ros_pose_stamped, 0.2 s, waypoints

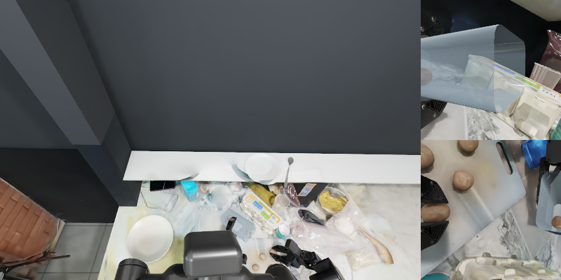R 229 -370 25, 33 52 -79, 85 -53 0, 25. L 373 -167 81, 89 -44 -14, -29 -29 -91, 66. Camera -53 10 1303, 65 -2 -76, 0 -100 3
right_pose: {position: {x: 0.2286, y: -0.3704, z: 0.0249}, orientation: {x: -0.828, y: -0.457, z: -0.286, w: 0.156}}
right_gripper: {position: 0.0255}
left_pose: {position: {x: 0.3729, y: -0.1666, z: 0.0807}, orientation: {x: -0.516, y: 0.550, z: -0.615, w: 0.230}}
left_gripper: {position: 0.0655}

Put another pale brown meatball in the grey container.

right_gripper: {position: 0.0186}
left_pose: {position: {x: 0.3726, y: -0.1667, z: 0.0807}, orientation: {x: -0.515, y: 0.551, z: -0.615, w: 0.230}}
left_gripper: {position: 0.0249}
